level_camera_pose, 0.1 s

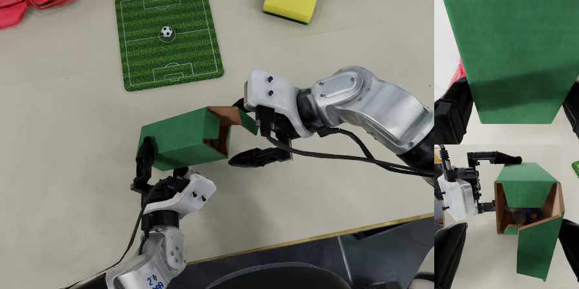R 28 519 207, -80 60 -6, 2 13 99, 78. L -85 605 212, -5 17 98, 61 79 -11, 64. Camera 672, 0 94 35, 100 0 0
R507630302420560494502513599078 L479651303495517598561579489064

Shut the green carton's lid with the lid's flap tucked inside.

R505630295420559490499515599078 L479651303496517598561579489023
